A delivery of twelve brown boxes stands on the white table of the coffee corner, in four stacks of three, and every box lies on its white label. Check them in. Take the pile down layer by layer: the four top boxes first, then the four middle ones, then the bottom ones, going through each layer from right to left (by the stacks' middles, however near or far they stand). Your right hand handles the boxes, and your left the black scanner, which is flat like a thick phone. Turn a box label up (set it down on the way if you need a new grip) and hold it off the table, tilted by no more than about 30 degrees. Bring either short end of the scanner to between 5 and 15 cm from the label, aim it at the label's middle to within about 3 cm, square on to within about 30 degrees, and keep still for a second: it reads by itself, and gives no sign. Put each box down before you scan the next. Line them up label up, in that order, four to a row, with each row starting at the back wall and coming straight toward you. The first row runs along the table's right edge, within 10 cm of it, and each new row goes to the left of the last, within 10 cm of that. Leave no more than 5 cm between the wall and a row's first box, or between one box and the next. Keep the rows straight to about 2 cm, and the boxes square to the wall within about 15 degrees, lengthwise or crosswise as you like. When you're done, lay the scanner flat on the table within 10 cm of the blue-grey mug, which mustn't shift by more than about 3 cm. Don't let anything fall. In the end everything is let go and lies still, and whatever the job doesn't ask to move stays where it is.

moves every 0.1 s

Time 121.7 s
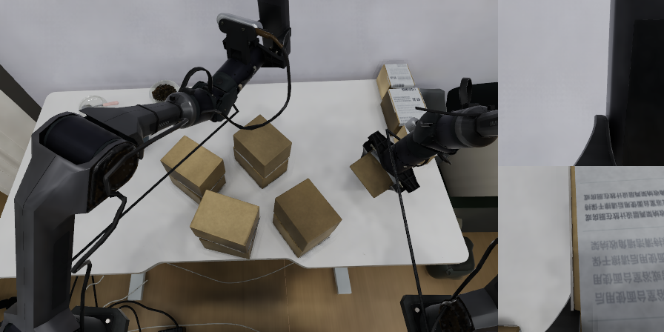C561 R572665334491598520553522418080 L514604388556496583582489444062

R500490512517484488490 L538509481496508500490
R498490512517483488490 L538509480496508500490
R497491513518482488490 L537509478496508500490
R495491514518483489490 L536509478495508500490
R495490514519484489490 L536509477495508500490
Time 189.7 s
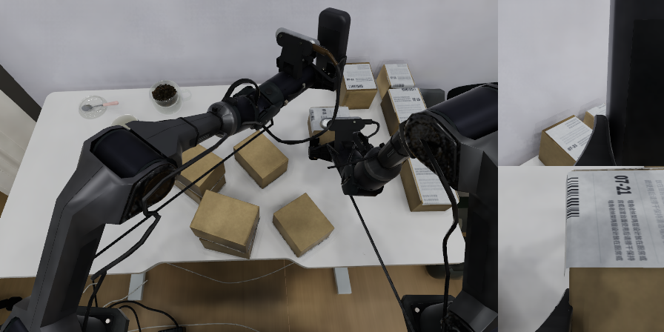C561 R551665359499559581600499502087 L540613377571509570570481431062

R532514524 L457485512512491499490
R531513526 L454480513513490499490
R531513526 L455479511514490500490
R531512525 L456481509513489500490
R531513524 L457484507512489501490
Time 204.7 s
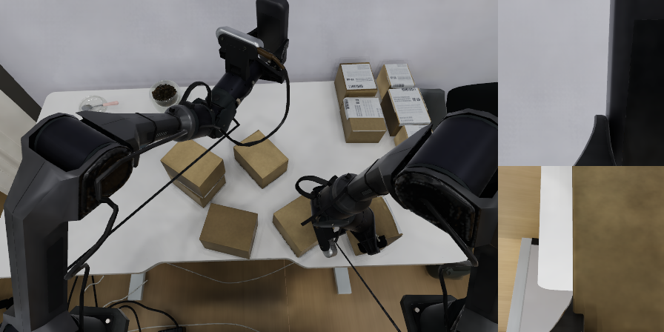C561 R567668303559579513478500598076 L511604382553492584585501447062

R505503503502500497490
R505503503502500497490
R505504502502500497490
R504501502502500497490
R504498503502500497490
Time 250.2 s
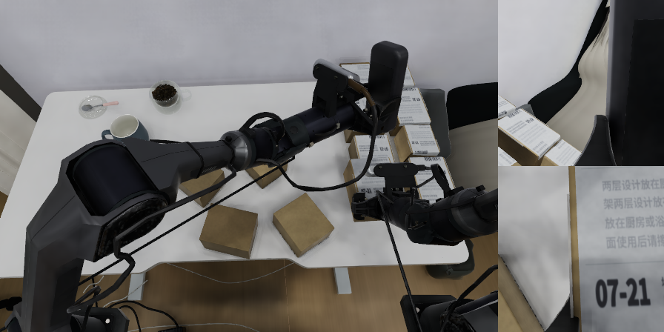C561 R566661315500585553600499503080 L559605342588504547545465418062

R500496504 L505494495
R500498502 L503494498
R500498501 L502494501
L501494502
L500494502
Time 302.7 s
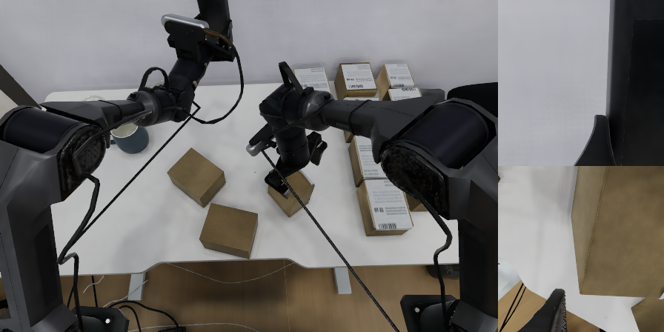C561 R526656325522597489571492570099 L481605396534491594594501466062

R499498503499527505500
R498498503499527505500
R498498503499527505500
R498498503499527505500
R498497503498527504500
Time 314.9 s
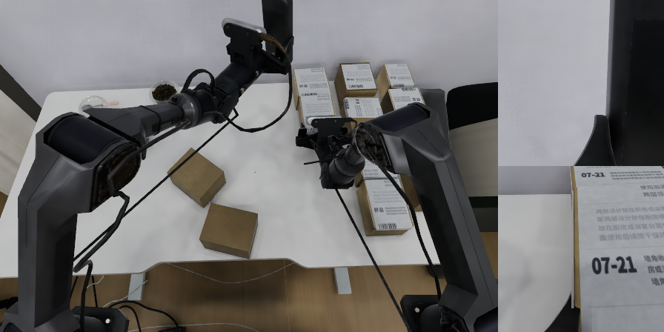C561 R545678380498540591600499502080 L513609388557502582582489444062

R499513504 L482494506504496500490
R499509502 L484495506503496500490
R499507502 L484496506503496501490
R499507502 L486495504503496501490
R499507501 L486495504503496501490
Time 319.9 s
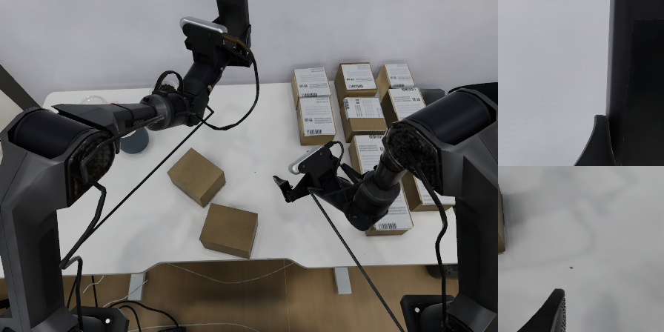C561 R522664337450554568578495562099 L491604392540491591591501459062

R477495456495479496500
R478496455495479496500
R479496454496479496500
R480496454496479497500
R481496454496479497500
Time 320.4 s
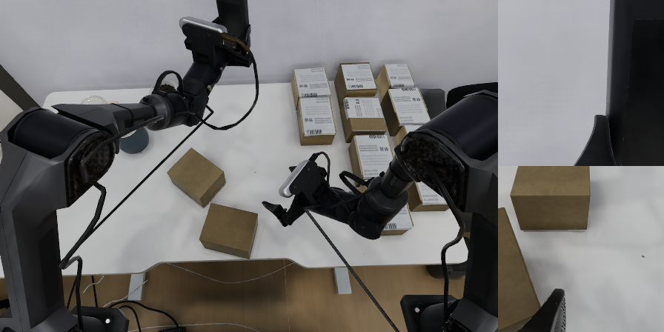C561 R512661322435558550559496581099 L491604392540491591591501460062

R481496454496479497500
R489498467497486497500
R490499469497487497500
R491499470496488498500
R491499469496488498500
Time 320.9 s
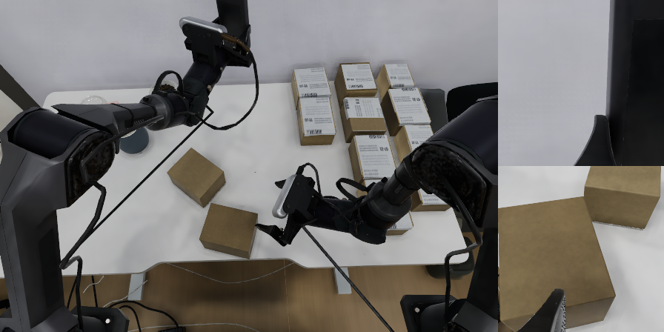C561 R506659310428560535542497591099 L491604392540492591591501460062

R495500476497491498500
R497500479497492498500
R498500481497493498500
R498500481497493498500
R498501482498494498500
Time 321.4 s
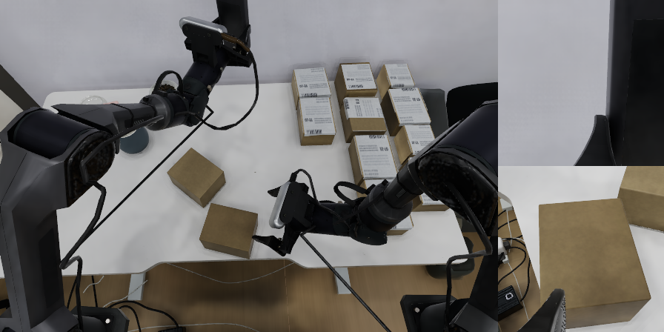C561 R504658305426561527533498594099 L491604392540492591591501460062

R499501483498494498500
R499501483498494498500
R500501484498494498500
R500501484498495498500
R501501488498496498500
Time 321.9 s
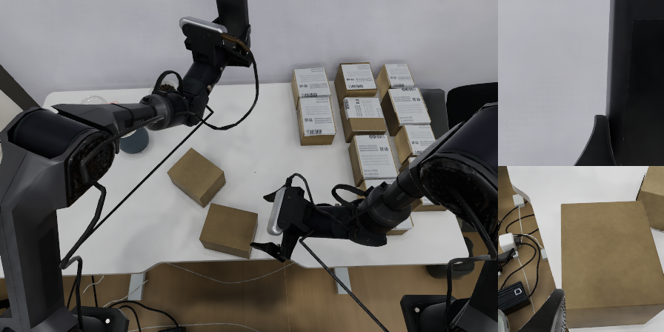C561 R502658301424561523527498596099 L491604392540492591591501460062

R503502490498498498500
R504502492498498498500
R504502493
R504502493
R503502493
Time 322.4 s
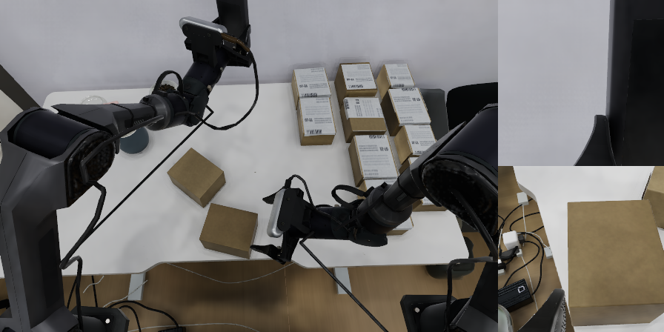C561 R502658300424562521526499597099 L491604392540492591591501460062

R503502494
R502501496
R501500498
hold
hold
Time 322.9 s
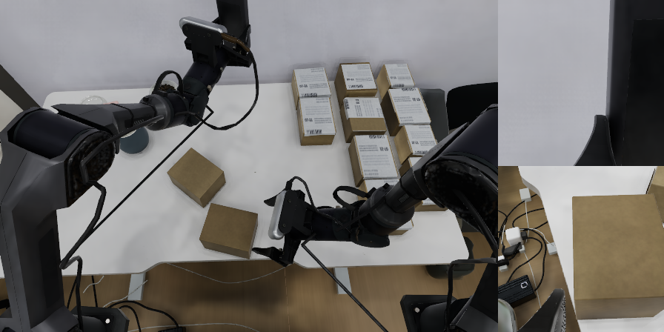C561 R503658299425563520525500597099 L491604392540492591591501460062

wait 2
R492511503
R484521505
R478529508
R476530512
R475531513503501502500
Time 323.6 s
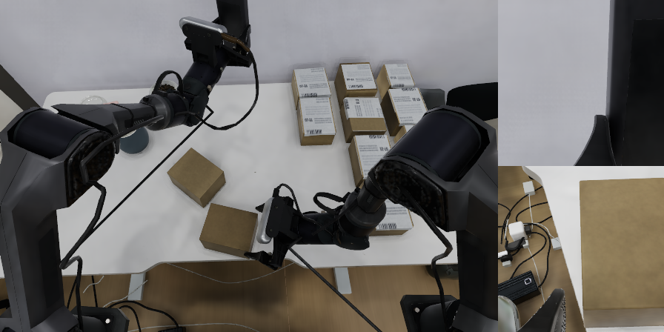C561 R497668299426565518524502597099 L491604392540492591591501460062

R475531513503501502500
R475531513503501502500
R476530512502501502500
R483519510
R490509507
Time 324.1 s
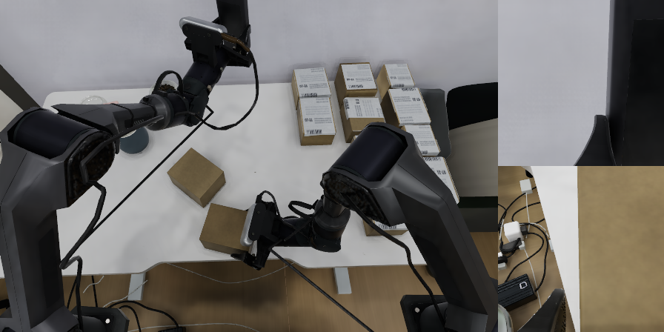C561 R490680301426564518524501597099 L491604392540492591591501460062

R495502506502501501462
R496500506502501502462
R496500506502501502476
R497500506502501501485
R497500505502501501486
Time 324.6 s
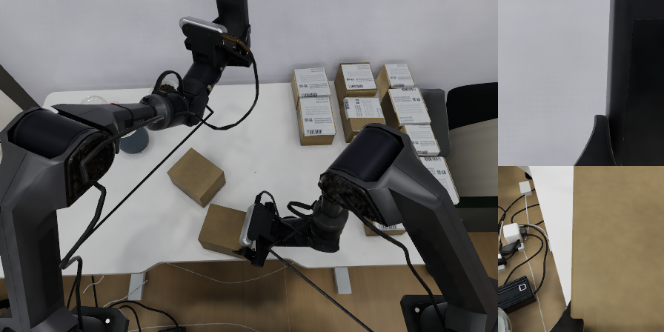C561 R489680301425564518524501597077 L491604392540492591591501460062

R498500505502501501486
R498487501500499500490
R498474498499497499490
R499468493496492494490
R500466486494487490490
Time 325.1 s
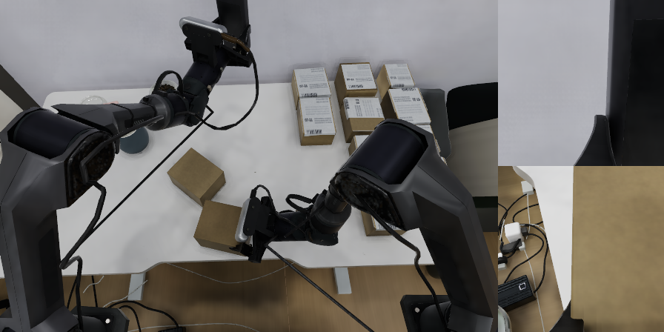C561 R488674301426566514520501598077 L491604392540492591591501460062

R509472492498487484490
R515475503504489481490
R517477516511493482490
R517478523515495484490
R513482522517496486490
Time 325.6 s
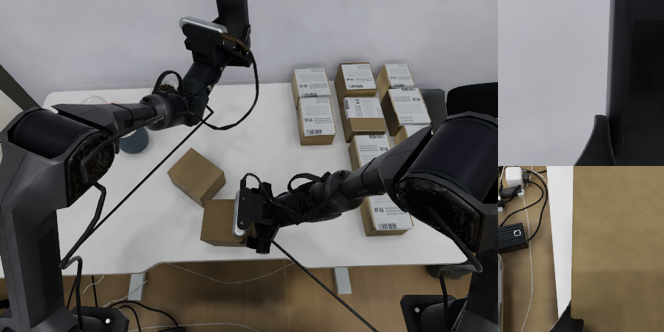C561 R493666304442581513506489599077 L491604392540492591591501460062

R509485519519495486490
R508489514518492485490
R507491511516491484490
R509491510513492483490
R511491509511492481490
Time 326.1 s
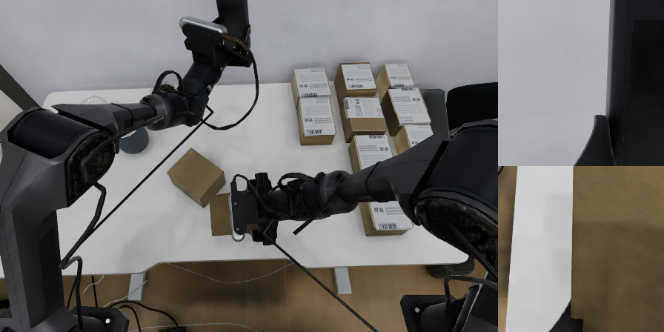C561 R497664309459588525488468594077 L491604392540492591591501460062

R514489506508492480490
R515488504505491479490
R516487499501490478490
R516486494498490478490
R517486490497490478490
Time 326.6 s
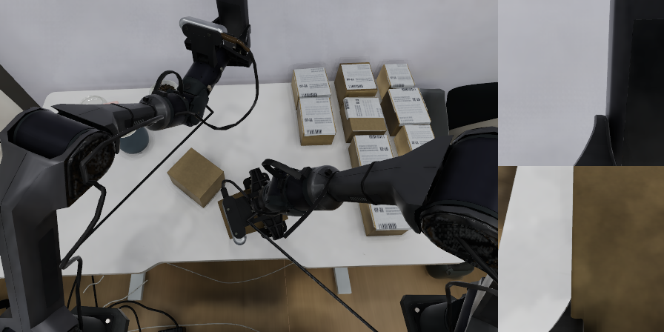C561 R503662310483595525465470589077 L491604392540492591591501460062

R518487487497490479490
R519489488498490479490
R520490490499491478490
R522493494502492477490
R524498498505492476490
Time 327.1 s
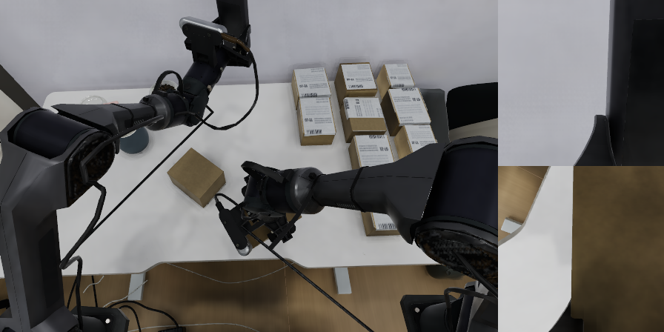C561 R508659306506597523447484583077 L491604392540492591591501460062

R526503501507492475490
R526505503509493475490
R524507504510494476490
R524509504511494476490
R522511505511494477490
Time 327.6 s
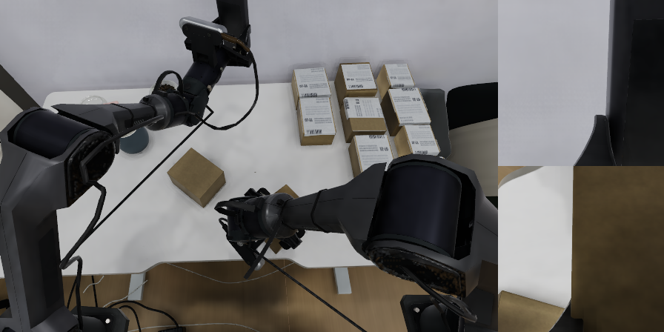C561 R516664306532588534434495575077 L491604392540492591591501460062

R520511506511494479490
R515506506510496485490
R511504506508498491490
R507503506506499494490
R506503506505500496490
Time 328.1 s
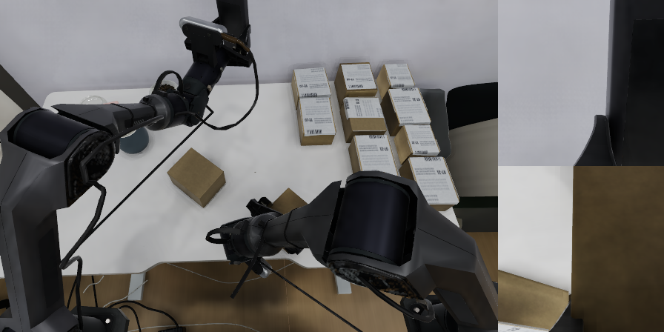C561 R520670306542580542429500571077 L491604392540492591591501460062

R506503505504500497490
R505501505504500497490
R504501504503500498490
R504502504503500498490
R503502504503500498490
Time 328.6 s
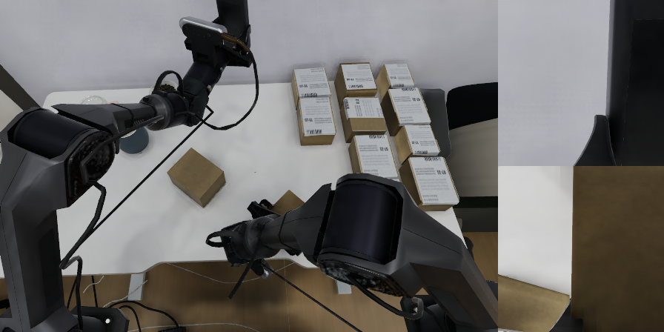C561 R520672306543579543429501570077 L491604392540492591591501460062

R503500505503500498490
R503500505503500499490
R503499504503500499490
R503499504503500499490
R503499504
R503499504
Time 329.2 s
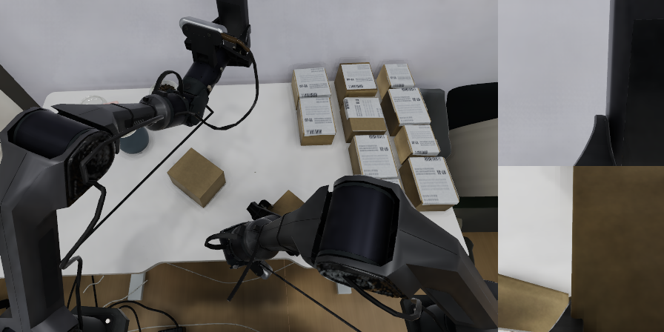C561 R520673306543579544429500570077 L491604392540492591591501460062

R503499503
R503499502
R503499501
R503499500
R503499500
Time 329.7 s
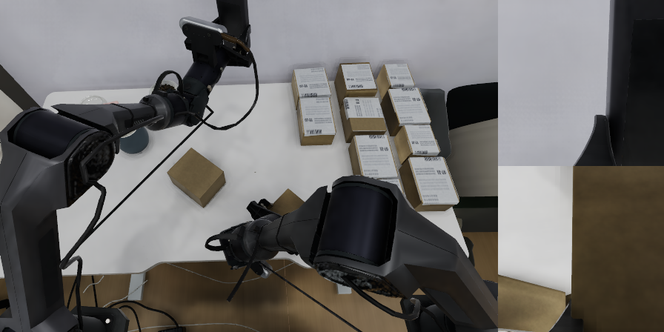C561 R520673307543578545429499570077 L491604392540492591591501460062

R503499500
R502499500
R502499500
R502499500
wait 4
R500499500500500500524
R500500500500500500524
R500500499500500500516
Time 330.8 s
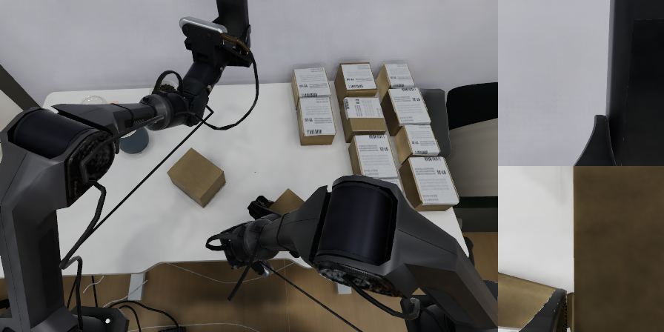C561 R521673307544578545429499570099 L491604392540492591591501460062

hold
hold
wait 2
R497486498
R495472496
R494461494
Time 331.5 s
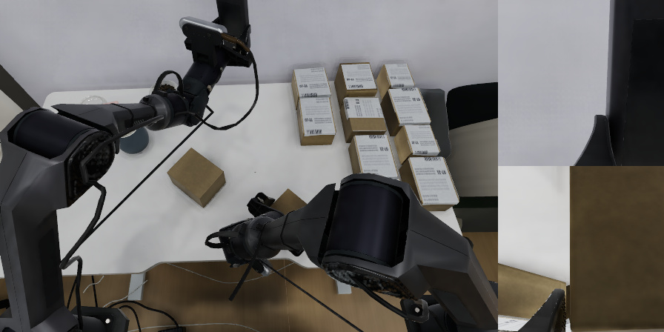C561 R520667308544577546429499571099 L491604392540492591591501460062

R493458492
R495467494499507503500
R496475497498514506500
R496486500498519509500
R498492503498522510500
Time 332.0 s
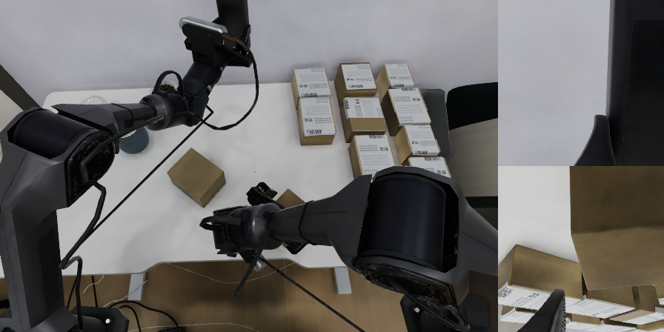C561 R520657306547580538439497580099 L491604392540492591591501460062

R498496505499523511500
R497497506499524512500
R496498506500524512500
R496498506500524511500
R495498505500524511500
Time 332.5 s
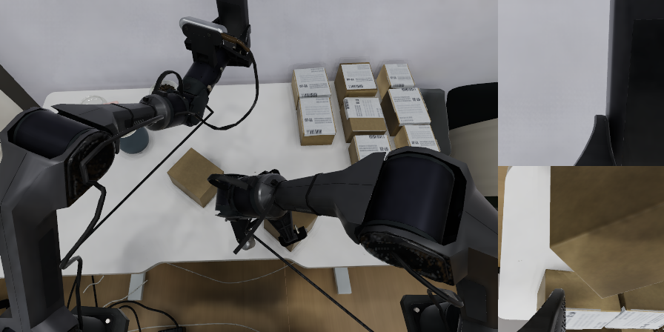C561 R521657308546586523468492594099 L491604392540492591591501460062

R495498506500525511500
R495499506500525510500
R495499506501525510500
R495500505501525509500
R495501505501525509500
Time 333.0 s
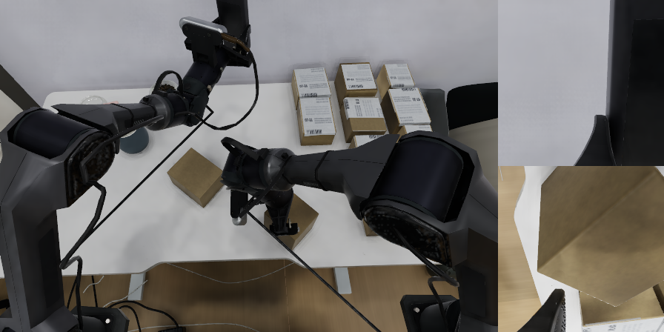C561 R521657310541591508502490599099 L491604392540492591591501460062

R495501506500525509500
R496501506500525508500
R496501505500525507500
R496502505500526507500
R496502504500526507500
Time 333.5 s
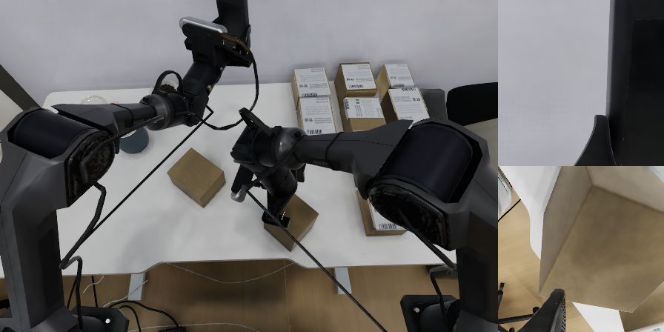C561 R522657311535594496536491593099 L491604392540492591591501460062

R496502505500526506500
R496501505500526506500
R495501505500526506500
R496501505500525505500
R496500505500525505500
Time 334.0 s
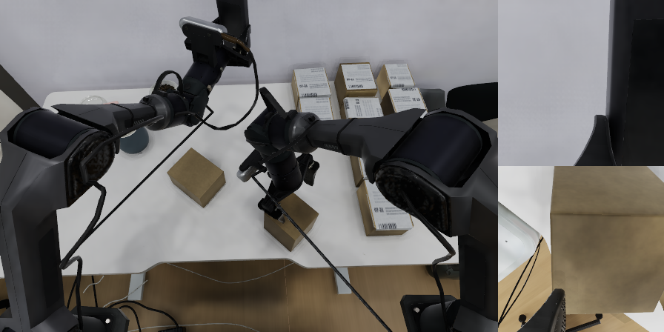C561 R523658312527595485566494575099 L491604392540492591591501460062

R496500505499526505500
R496500505499526505500
R496499505499526504500
R496499505499526504500
R497498505498526504500
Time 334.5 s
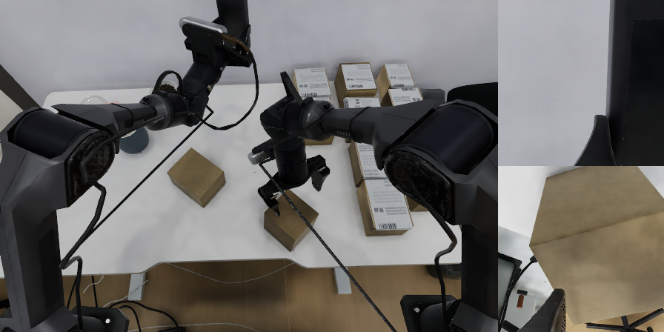C561 R524658312517595475587497549099 L491604392540492591591501460062

R498498504498526504500
R498497504497526504500
R499497503497526503500
R499496503497526503500
R500496502496526503500
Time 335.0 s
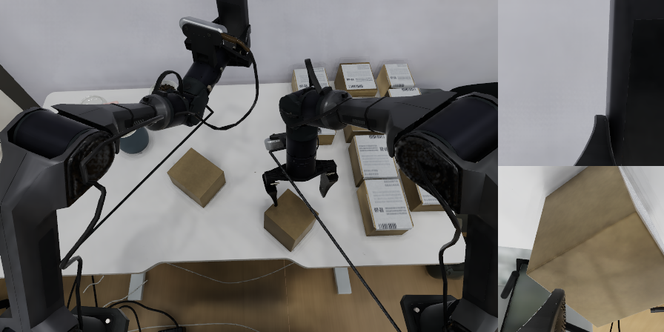C561 R525657313505594467599501516099 L491604392540492591591501460062

R500496502496526503500
R500496503496526503500
R500495503495525503500
R499495504495525503500
R500495504495525503500
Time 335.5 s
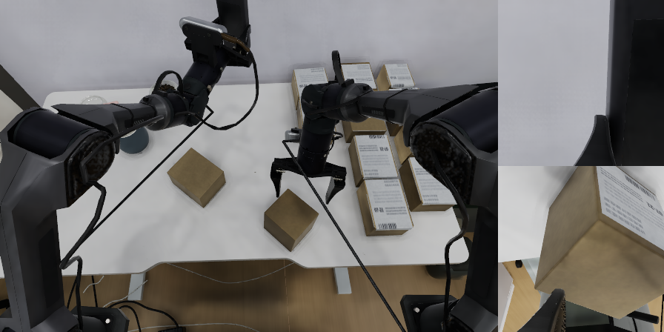C561 R526656313491591460598502482099 L491604392540492591591501460062

R500495503495526503500
R500495503495526503500
R500496504495526503500
R500496505495525503500
R500496505495525504500
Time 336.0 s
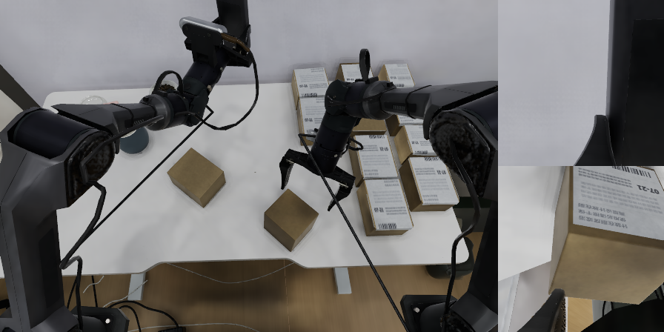C561 R528655313476587457587499450099 L491604392540492591591501460062

R500496506495526504500
R500496506495526504500
R499496507497518503500
R498497506499510502500
R497498506501505501500
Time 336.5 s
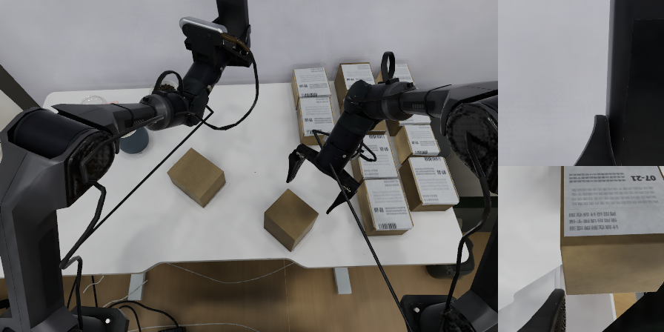C561 R529654313464583458573497432099 L491604392540492591591501460062

R497498505501503501500
R497498505502503501500
R498499504
R498499503
R499500501
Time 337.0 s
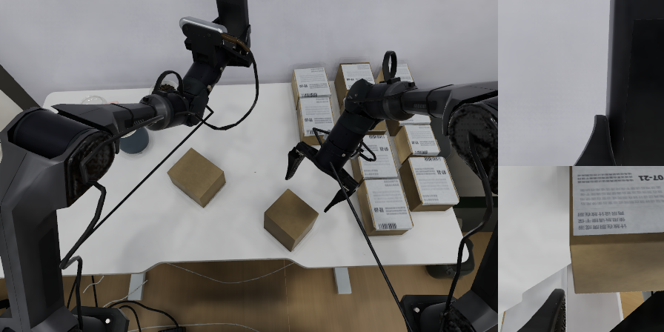C561 R528654314462584461571499430099 L491604392540492591591501460062

hold
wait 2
R496511497500499500500
R492522495500498500500
R489531492
R488535489499497500500
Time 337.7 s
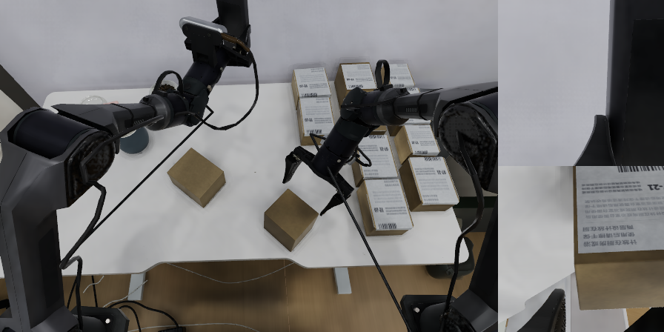C561 R526660314462584461570499429099 L491604392540492591591501460062

R489536488499497500500
R489536488499497500500
R490536488
R490535488
R493525491
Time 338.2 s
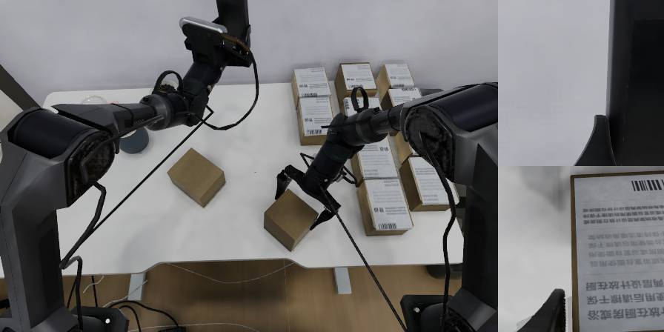C561 R523673310462584460571498429099 L491604392540492591591501460062

R496514494
R498506496500498500462
R499504496500498500462
R499504496499498500476
R499504496499498500482
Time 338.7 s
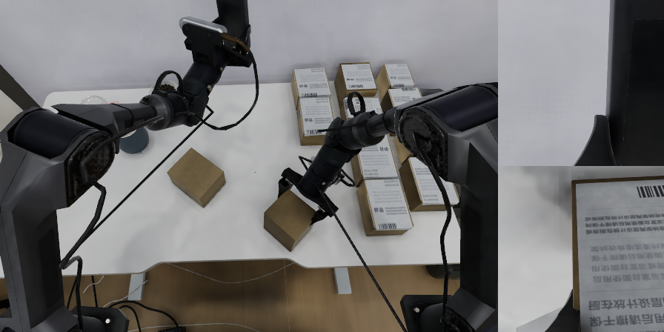C561 R522674310462584461571499429080 L491604392540492591591501460062

R499503496499498500483
R499503496500498500483
R500491498502497500490
R501478500504496500490
R503475505512493499490
R505475513518492498490
R506478519523491498490
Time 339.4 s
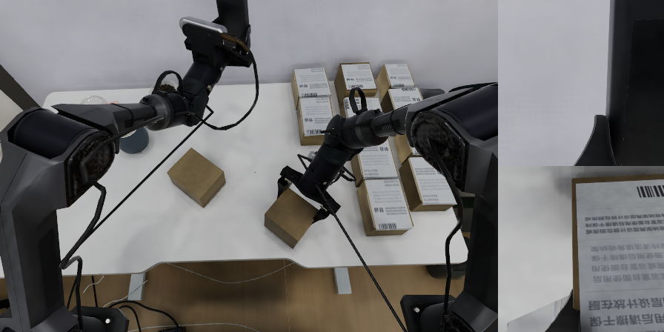C561 R522669310466588468576506436080 L491604392540492591591501460062

R506481522525491498490
R507482523525491498490
R507482524526491498490
R507482524526492498490 L511500493499503499490
R508482524527492498490 L522501486497506498490
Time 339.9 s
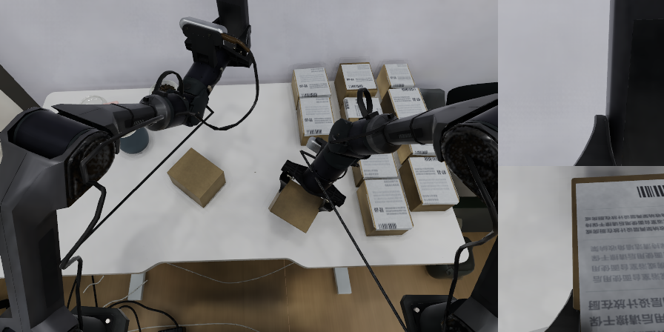C561 R525665316471595493584522451080 L492605392541492591591500459062

R508483524527493497490 L531501479496509498490
R508485525528493497490 L536500475495510498490
R507487525528493496490 L536498474495510498490
R508487525528493495490 L534498473495510497490
R507487523527494494490 L532498473495510497490
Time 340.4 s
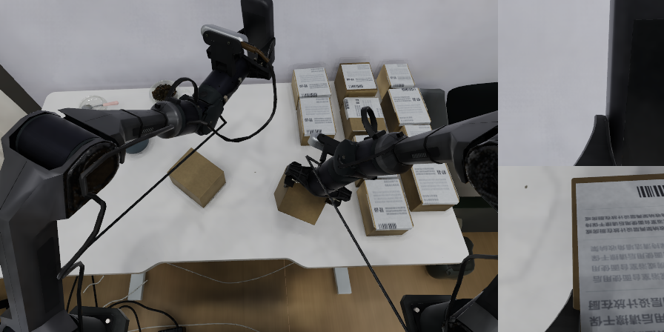C561 R528665322476595521591530470080 L505605383552496585585494448062

R508487523528495494490 L531499473495510498490
R508487524528495493490 L531500472495510498490
R507486524528495492490 L530500471495509498490
R507485525527496491490 L529500470495509498490
R508486524526497490490 L529500470494509498490
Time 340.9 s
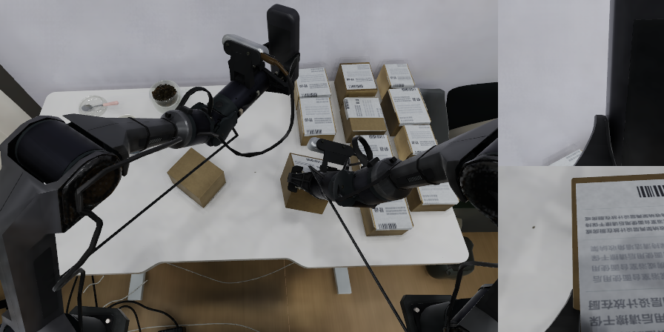C561 R532664327483585549596525489080 L517606372563501578578488438062

R509488523526498489490 L528500469494510499490
R509488522525499489490 L527500468494510499490
R506487518519500493490 L518499478496507499490
R505486517517500494490 L516500480497506499490
R504486516516500494490 L514500481497505499490
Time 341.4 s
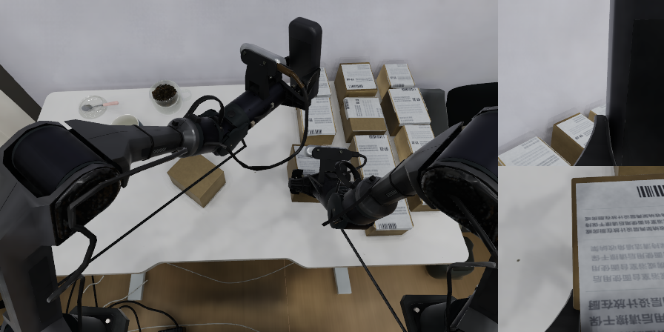C561 R534663332492573568599512499080 L526606362571504571570483431062

R505487516516500494490 L514500480496505499490
R504487514513501496490 L511499485497504500490
R503487513512501497490 L510498487498503500490
R502487511511501497490 L508499488498503500490
R502487511511501497490 L508499488498503500490
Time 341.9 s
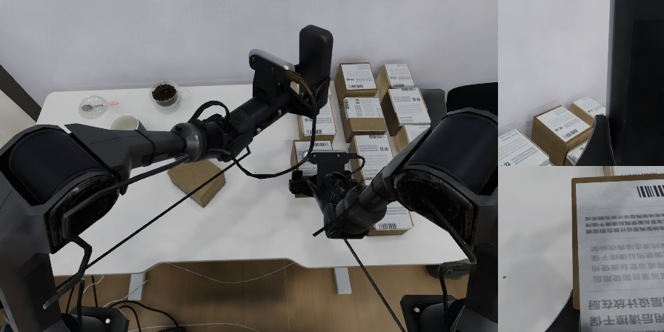C561 R536663334496565576600504502080 L530607357574507567567480428062

R502487511510501498490 L507499489498503499490
R502487510510501498490 L507499490498502499490
R502487510510501499490 L507499490498502500490
R502487510510501499490 L507499490499502500490
R501488510508501499490 L505499492
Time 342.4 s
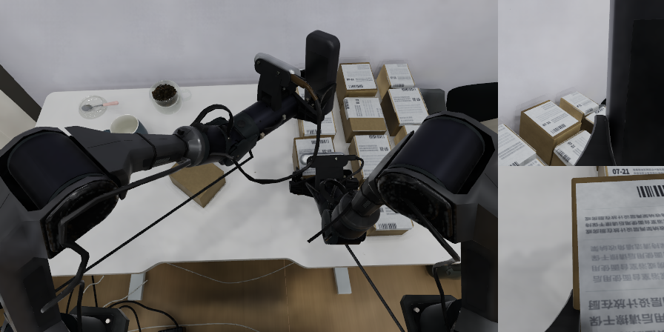C561 R537662335499559581600499503080 L533607353576508565565479427062

R501488509507501501490 L503499495
R500488508505501502490 L502498497
R499488508505501502490 L501497498
R499489507505502502490 L501497498
R499489508505502502490 L501497498
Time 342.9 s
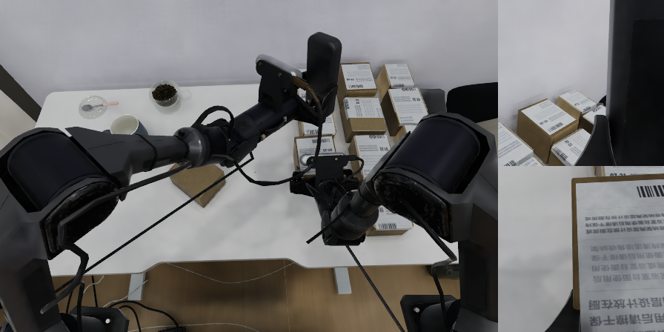C561 R537662336499557582600497502080 L533607353576508564564479426062

R499490507504501502490 L501498498
R498492506503501502490
R498493504502500502490
R497495503
R498497503
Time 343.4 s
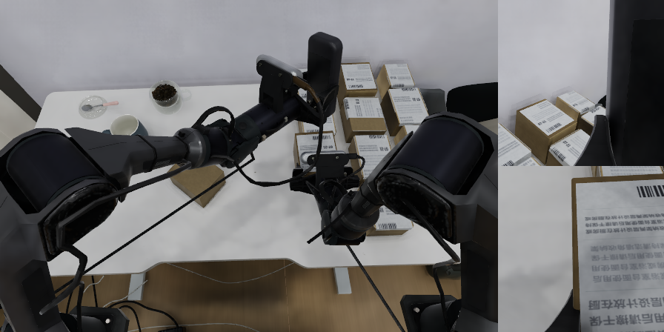C561 R537660337499555583600498502080 L533607352576508564564479427062

R499498502
hold
hold
hold
hold
hold
